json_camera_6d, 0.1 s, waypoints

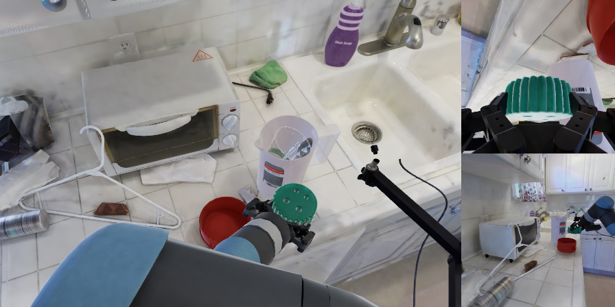R 123 132 756, 44 -12 89, -82 -47 34, 77. Camera 812, 0 -58 -81
{"arm": {"position": [0.123, 0.132, 0.756], "rotation": [-0.376, 0.876, 0.303, -0.818, -0.467, 0.336], "gripper": 0.077}}

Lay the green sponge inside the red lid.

{"arm": {"position": [0.020, 0.132, 0.749], "rotation": [-0.363, 0.888, 0.283, -0.840, -0.443, 0.313], "gripper": 0.038}}
